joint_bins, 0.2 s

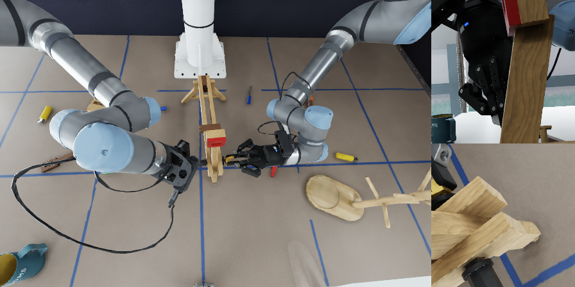R joints 49 -32 55 -65 143 3, 626 -46 154, -20 36 -91, 81 -46 -36, 0. L joints -43 -130 -59 -45 113 -208, 617 92 148, 8 -100 2, -99 -8 -7, 20. Camera 807 5 703, -41 7 -91, 6 100 5

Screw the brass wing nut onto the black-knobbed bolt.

128 128 128 128 128 128 0 128 128 128 129 129 201 0
